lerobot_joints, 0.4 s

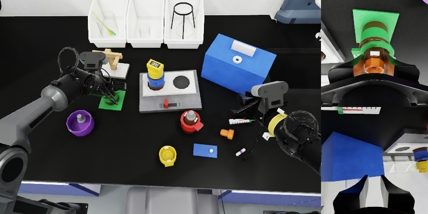R joints 8 75 -27 -44 -16 44, 340 -208 137, 82 31 -48, -30 95 9, 22. L joints -13 97 -62 14 32 -23, 401 234 87, 50 1 -86, 0 100 0, 34. Camera -9 4 697, 48 6 -87, 4 -100 -4
{"right_j1.pos": 8.1, "right_j2.pos": 74.5, "right_j3.pos": -27.5, "right_j4.pos": -44.5, "right_j5.pos": -16.3, "right_j6.pos": 43.7, "right_grip.pos": 26, "left_j1.pos": -13.3, "left_j2.pos": 97.3, "left_j3.pos": -61.8, "left_j4.pos": 13.7, "left_j5.pos": 32.2, "left_j6.pos": -23.0, "left_grip.pos": 40}

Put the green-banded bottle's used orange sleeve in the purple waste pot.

{"right_j1.pos": 8.1, "right_j2.pos": 74.5, "right_j3.pos": -27.5, "right_j4.pos": -44.5, "right_j5.pos": -16.3, "right_j6.pos": 43.7, "right_grip.pos": 26, "left_j1.pos": -13.4, "left_j2.pos": 98.3, "left_j3.pos": -60.8, "left_j4.pos": 16.1, "left_j5.pos": 29.6, "left_j6.pos": -24.2, "left_grip.pos": 0}
